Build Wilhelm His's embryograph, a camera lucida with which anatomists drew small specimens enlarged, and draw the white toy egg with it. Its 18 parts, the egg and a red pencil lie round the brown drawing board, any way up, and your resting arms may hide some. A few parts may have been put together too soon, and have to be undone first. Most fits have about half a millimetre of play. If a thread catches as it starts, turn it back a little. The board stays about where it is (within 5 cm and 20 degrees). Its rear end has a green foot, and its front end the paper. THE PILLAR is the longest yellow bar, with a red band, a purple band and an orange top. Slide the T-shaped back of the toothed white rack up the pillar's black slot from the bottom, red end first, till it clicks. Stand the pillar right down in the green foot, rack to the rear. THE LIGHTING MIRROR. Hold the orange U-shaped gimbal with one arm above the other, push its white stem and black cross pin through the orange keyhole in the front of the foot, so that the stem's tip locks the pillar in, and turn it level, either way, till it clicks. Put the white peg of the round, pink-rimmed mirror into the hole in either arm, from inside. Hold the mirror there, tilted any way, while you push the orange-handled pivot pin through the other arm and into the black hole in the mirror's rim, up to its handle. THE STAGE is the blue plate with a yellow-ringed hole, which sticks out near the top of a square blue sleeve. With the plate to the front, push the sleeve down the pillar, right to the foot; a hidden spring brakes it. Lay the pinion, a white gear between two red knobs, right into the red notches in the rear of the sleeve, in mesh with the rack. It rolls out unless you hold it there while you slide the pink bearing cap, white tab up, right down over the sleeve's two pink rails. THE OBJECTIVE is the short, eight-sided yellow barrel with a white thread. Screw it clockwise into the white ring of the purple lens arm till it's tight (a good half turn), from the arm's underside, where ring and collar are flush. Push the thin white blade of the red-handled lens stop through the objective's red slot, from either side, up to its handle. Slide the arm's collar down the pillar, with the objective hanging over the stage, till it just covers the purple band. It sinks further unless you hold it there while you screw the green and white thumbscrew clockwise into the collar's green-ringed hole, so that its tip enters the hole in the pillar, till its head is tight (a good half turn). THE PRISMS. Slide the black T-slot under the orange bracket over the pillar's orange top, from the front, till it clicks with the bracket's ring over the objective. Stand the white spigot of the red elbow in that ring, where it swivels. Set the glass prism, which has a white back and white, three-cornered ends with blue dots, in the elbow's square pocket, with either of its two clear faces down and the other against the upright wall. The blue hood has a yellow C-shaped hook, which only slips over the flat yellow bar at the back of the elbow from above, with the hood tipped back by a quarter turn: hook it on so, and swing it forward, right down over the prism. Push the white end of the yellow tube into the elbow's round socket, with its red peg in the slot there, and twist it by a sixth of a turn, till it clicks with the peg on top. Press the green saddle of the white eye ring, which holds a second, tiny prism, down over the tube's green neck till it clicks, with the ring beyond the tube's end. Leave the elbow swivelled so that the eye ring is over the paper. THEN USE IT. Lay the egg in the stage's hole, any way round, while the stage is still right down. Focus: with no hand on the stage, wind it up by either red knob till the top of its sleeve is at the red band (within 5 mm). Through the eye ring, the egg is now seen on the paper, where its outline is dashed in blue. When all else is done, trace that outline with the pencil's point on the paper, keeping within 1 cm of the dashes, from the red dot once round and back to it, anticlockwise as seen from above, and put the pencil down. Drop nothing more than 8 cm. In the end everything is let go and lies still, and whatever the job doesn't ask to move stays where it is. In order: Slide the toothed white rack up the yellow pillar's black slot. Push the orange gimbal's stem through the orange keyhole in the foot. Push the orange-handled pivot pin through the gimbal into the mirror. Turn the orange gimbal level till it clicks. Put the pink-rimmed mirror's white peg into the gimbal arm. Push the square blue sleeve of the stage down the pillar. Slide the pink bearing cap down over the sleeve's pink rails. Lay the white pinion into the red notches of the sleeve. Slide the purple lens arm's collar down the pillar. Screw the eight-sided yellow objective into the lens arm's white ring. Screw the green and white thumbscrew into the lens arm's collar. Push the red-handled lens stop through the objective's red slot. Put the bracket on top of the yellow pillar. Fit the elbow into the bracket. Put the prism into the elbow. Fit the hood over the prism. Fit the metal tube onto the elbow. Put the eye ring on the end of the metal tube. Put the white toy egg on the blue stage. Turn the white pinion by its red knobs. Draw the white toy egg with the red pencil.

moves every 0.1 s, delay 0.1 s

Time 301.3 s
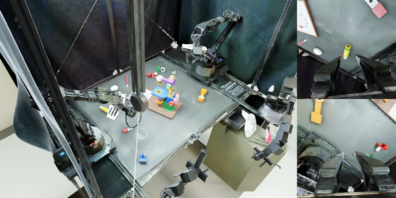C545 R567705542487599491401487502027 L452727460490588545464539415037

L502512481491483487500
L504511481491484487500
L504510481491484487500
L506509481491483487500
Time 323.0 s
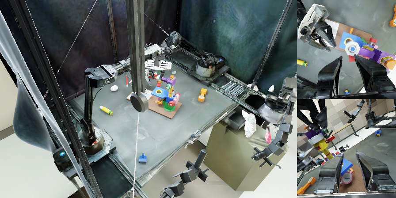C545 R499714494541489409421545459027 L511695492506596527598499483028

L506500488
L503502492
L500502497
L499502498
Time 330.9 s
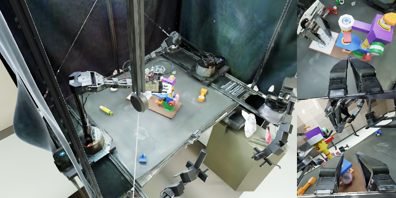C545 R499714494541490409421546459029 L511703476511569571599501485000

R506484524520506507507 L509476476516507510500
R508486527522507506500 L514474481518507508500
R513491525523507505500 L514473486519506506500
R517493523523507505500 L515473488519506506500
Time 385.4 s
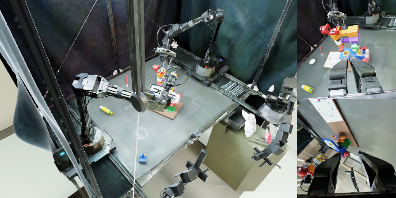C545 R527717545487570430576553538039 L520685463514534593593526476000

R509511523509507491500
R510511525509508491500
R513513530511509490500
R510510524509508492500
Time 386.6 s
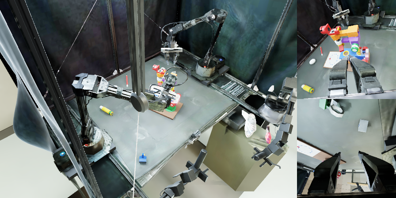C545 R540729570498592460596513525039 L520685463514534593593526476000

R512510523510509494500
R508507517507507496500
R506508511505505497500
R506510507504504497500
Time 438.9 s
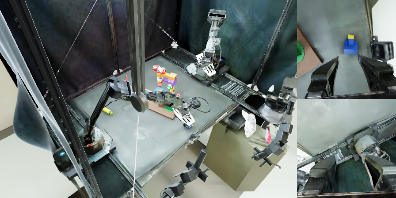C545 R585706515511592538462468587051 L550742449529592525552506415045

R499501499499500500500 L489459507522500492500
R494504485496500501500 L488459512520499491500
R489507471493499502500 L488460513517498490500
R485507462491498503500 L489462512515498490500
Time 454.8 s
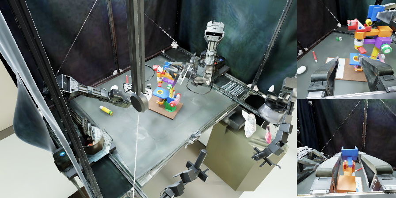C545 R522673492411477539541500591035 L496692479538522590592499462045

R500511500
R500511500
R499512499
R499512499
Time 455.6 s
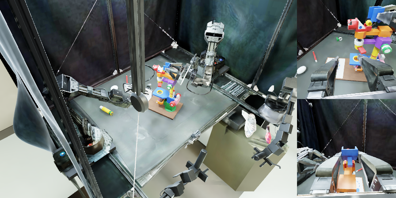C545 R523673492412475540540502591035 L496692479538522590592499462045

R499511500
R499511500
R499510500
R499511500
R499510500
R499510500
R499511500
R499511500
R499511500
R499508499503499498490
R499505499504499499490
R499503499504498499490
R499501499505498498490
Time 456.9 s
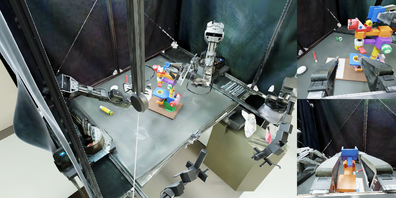C545 R523673491411474538539501592035 L496692479538522590592499462045

R498503500504499498490
R498503500503500499490
R499503500
R500504500
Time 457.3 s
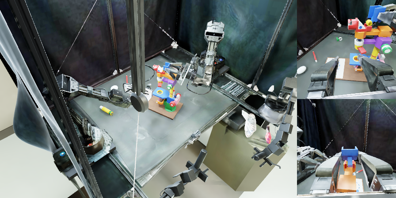C545 R522673491411474536538499593035 L496692479538522590592499462045

R500504500
R501504501
R500504502
R500504502
R499504502
R498503503
R499504501
R499505500
R499506500
R499508500
R499510500
R499511500
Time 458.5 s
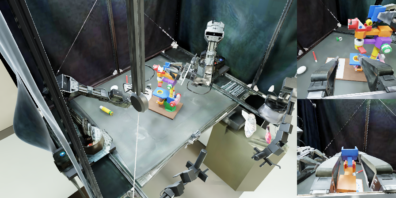C545 R523673491411473536538499593035 L496692479538522590592499462045

R499513500
R499514500502501498490
R499513501503501497490
R499512501503501497490
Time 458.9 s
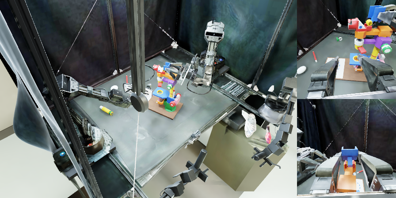C545 R523673491411473536538501593035 L496692479538522590592499462045

R499512500503501497490
R499512500503501497490
R499512500503501497490
R498513501503501497490
R498512501503501497490
R499513500503501497490
R498512501503501497490
R499512500503501497490
R499512500503501497490
R499512500503501497490
R499512501503501497490
R499509500503501497490
R498506500503502498490
R499505500504502497490
R498503500504503497490
R499501500503503498490
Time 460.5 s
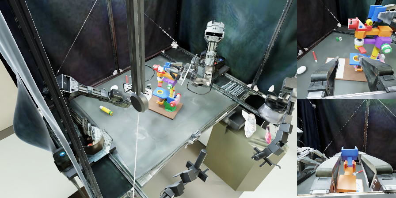C545 R523672491411473536538499592035 L496692479538522590592499462045

R498500499502503498490
R498497500
R498496500
R498497500
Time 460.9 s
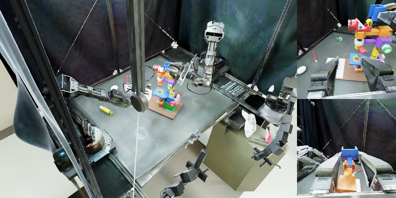C545 R523672491411474538540495591035 L496692479538522590592499462045

R498497500
R498497500
R499497500
R498497499
R498496500
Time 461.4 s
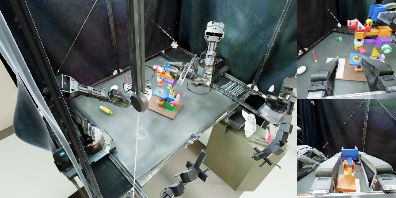C545 R523672491411474538540495591035 L496692479538522590592499462045

R499497500
hold
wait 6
R499502501498501500490
R498504503496502499490
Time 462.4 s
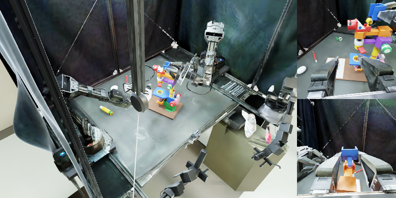C545 R522672491411474538541495591035 L496692479538522590592499462045

R499507503496502499490
R500508501
R500508500
R500509500
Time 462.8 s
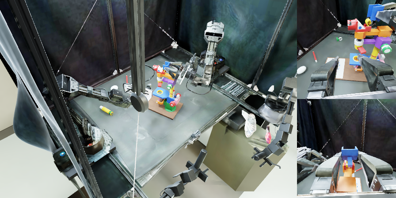C545 R522672492412476541542499591035 L496692479538522590592499462045

R501509499
R501509499
R501510499
R501512499
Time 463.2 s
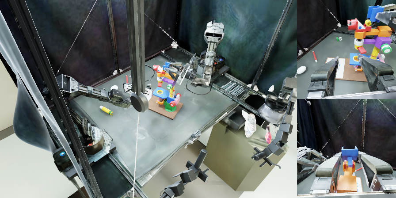C545 R522673492412476541542500591035 L496692479538522590592499462045

R501513499
R500514499
R500514499502500498490
R500513499502500497490
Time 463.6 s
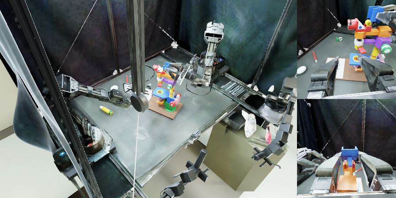C545 R522673492413475541542502591035 L496692479538522590592499462045

R500513499503500497490
R500514499503500497490
R500513499502500497490
R500513500502500497490
R500513499503500497490
R500513500503500497490
R500512500502500497490
R501513499503500497490
R500513499503500497490
R500513500503500497490
R500513499502500497490
R500513500503500497490
R500512500503500497490
R500510499503499497490
R499507499504498497490
R499505500504498498490
R500503500504498498490
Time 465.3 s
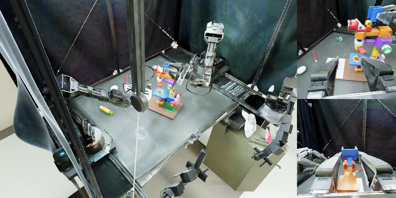C545 R522673491412474540541501591035 L496692479538522590592499462045

R501502500503499499490
R502502500503499499490
R503503499503499499490
R503503499
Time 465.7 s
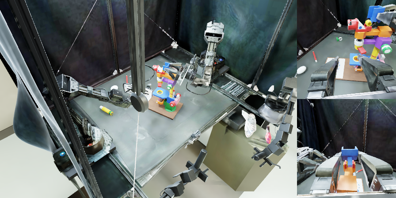C545 R522673491411474538540500592035 L496692479538522590592499462045

R503503501
R502503502
R501503503
R500503502
R499504501
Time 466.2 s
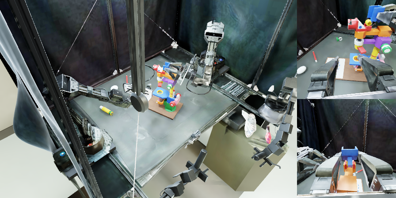C545 R522673491411474538539499592035 L496692479538522590592499462045

R499504500
R500504499
R501503499
R501503499
R501504499
R501505499
R501505500
R501507500
R501509500
R501511500
R501511499
R501512500
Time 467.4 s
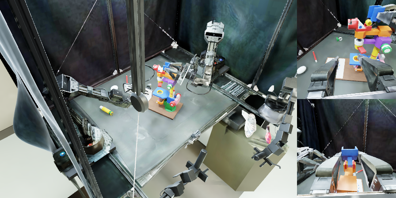C545 R522673491411473538539500592035 L496692479538522590592499462045

R501514499
R501513499
R500513500502501498490
R500513499502500497490
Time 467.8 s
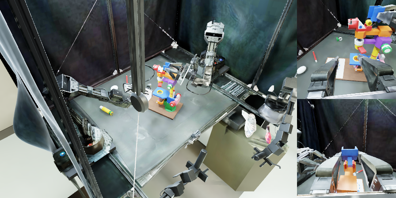C545 R522673491412473538539501592035 L496692479538522590592499462045

R500513499503500497490
R500513499503500497490
R500513499502500497490
R500513499502500497490
R500513499502500497490
R500513499502500497490
R500513499502500497490
R500513499502500497490
R500513499503500497490
R500513499502500497490
R500513499503500497490
R499510500503501497490
R499507501503502498490
R499504500503502498490
R499502500503502498490
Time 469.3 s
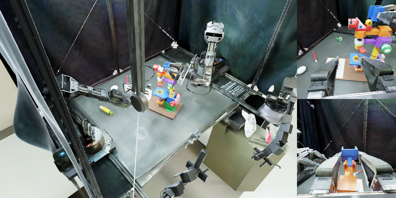C545 R523673491412473538540500592035 L496692479538522590592499462045

R499501500502502499490
R499499500
R500497499
R501496499
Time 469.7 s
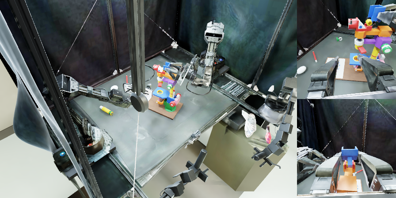C545 R523672491412473539541498591035 L496692479538522590592499462045

R501496499
R501497499
R500496500
R500497500
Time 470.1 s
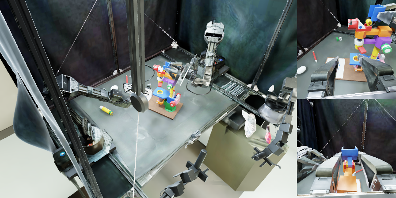C545 R523672491412473539542496591035 L496692479538522590592499462045

R501497499
R501497499
R501497499
R501497499
R501498499
R501498499
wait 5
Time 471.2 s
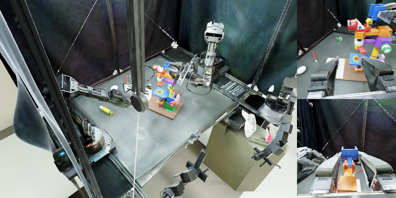C545 R523672491412473540542497591035 L496692479538522590592499462045

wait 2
R499502502499500499490
R498504503496500498490
R499505503496500498490
R499506503
R500505502
R500506502
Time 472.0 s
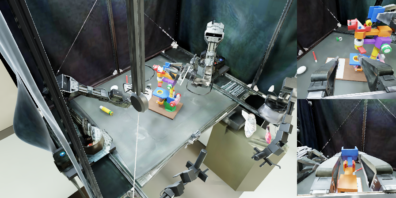C545 R523673491412475540542499591035 L496692479538522590592499462045

R500507501
R500508501
R500509501
R500511501
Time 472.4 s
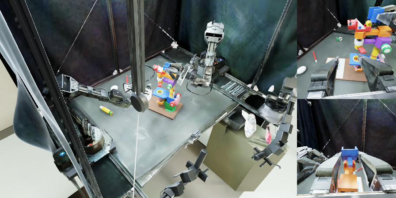C545 R523674492412476541542501591035 L496692479538522590592499462045

R500511501
R500512501
R499512501502500498490
R500511501503500498490
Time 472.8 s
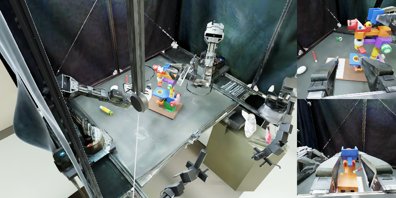C545 R523674492412476541542502591035 L496692479538522590592499462045

R500508501
R500508501
R500508501
R500508501
R499505501
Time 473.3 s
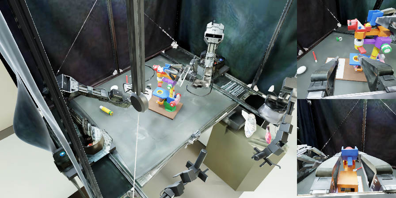C545 R523676491412476540542500591035 L496692479538522590592499462045

R500503501
R499503501
R500503500
R500502501
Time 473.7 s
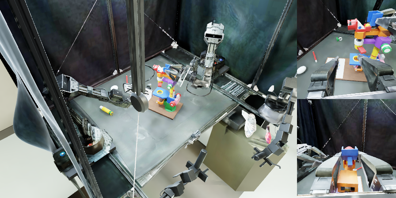C545 R523676492412475540541500591035 L496692479538522590592499462045

R499502501
R500502501
R499502501
R499502501
hold
R500502500
hold
R499500501500501501490
R499500501501502502490
R498500501
R498500501
R498500502
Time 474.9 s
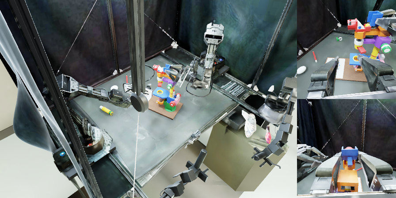C545 R523676492413473540542499591035 L496692479538522590592499462045

R497499503
R497500502
R497500501
R497500500
R497501499
R498500499
R499500498
R500500499
R500499500
R500499501
R500499502
R499500502
R498500501
R498501501
R498503502
R498503501
R498502502
R498502502
R498502502
R498502501
R498502501
R498502502
R498502502
R498502502
R498502501
R499502501
R498502502
R498502502
R498502501
R498502501
R498502501498501497490
R498503501498502496490
R498504500497501493490
R498504500496501492490
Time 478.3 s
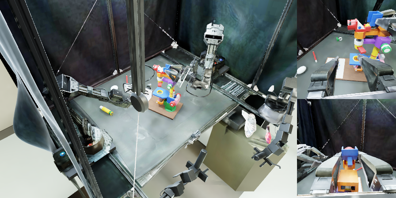C545 R523676492413474541543499590035 L496692479538522590592499462045

R497504501496501491490
R497503501496500491490
R496503501495500490490
R496503501494501489490
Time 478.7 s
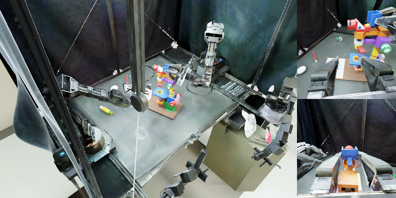C545 R522676492411483542543499590035 L496692479538522590592499462045

R496502502494501489490
R496502503494501489490
R497502502496501492490
R497503502498502495490
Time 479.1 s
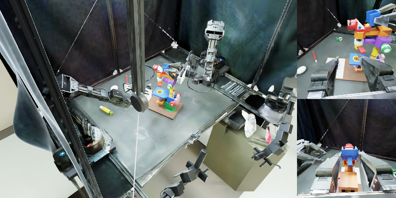C545 R521676492410495543543500590035 L496692479538522590592499462045

R498503502499502497490
R498503502
R498503502
R498503502
R498503502
R498503502
R498502502
R498503502
R498502502
R498503502
R498502501
R496502501496501490490
R493501501492500483490
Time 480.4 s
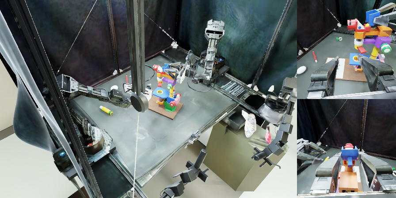C545 R521676492410498543543500590035 L496692479538522590592499462045

R492502503489501480490
R492502504488501479490
R492502504488501479490
R491502505488502479490
